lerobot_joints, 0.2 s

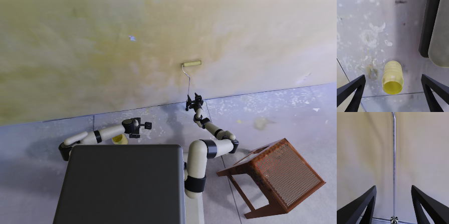R joints -32 47 -60 -80 55 -37 10, 579 -203 288, 95 30 1, 30 -95 -1, 53. L joints -54 74 -74 -142 -6 58 -57, 305 183 277, 2 0 -100, -100 -2 -2, 89. Camera -126 -40 1387, 46 1 -89, 0 -100 -1
{"right_j1.pos": -31.8, "right_j2.pos": 46.8, "right_j3.pos": -60.0, "right_j4.pos": -80.2, "right_j5.pos": 54.7, "right_j6.pos": -37.2, "right_j7.pos": 9.7, "right_grip.pos": 59, "left_j1.pos": -54.1, "left_j2.pos": 74.3, "left_j3.pos": -73.9, "left_j4.pos": -142.3, "left_j5.pos": -5.7, "left_j6.pos": 58.4, "left_j7.pos": -56.6, "left_grip.pos": 99}

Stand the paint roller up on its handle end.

{"right_j1.pos": -31.6, "right_j2.pos": 48.4, "right_j3.pos": -60.9, "right_j4.pos": -82.1, "right_j5.pos": 54.8, "right_j6.pos": -38.2, "right_j7.pos": 10.6, "right_grip.pos": 61, "left_j1.pos": -54.1, "left_j2.pos": 74.3, "left_j3.pos": -73.9, "left_j4.pos": -142.3, "left_j5.pos": -5.7, "left_j6.pos": 58.4, "left_j7.pos": -56.6, "left_grip.pos": 99}
